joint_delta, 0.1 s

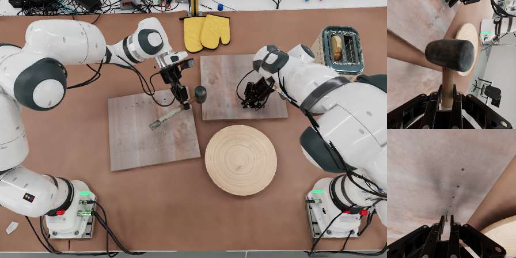R joints 90 35 -61 -135 84 122 40, 395 -211 39, -15 47 -87, -96 -29 0, 18. L joints -24 36 -14 -99 -39 103 39, 346 53 133, -71 -38 -60, -48 -37 80, 26. Camera -97 -4 1034, 36 3 -93, -1 -100 -3

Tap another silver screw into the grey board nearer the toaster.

R565450419483439503551501 L500500500500500500500475
